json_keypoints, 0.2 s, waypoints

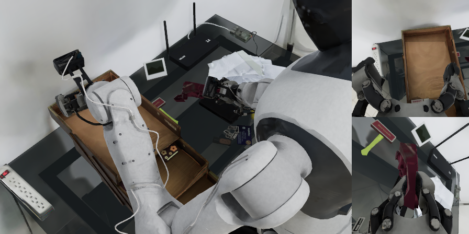R 438 -184 128, 89 6 -45, 34 -75 56, 16. L 558 243 358, 79 -12 -60, -16 -99 -1, 120. Camera -110 595 1137, 42 -47 -78, -74 -67 0
{"right": {"points": [331.6, -192.0, 181.8, 432.3, -170.7, 117.5, 444.6, -198.1, 138.0]}, "left": {"points": [463.1, 257.6, 429.8, 546.7, 173.6, 357.2, 569.4, 312.0, 358.6]}}

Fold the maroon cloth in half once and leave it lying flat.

{"right": {"points": [333.7, -195.7, 179.6, 435.1, -176.1, 116.5, 446.1, -200.4, 134.8]}}
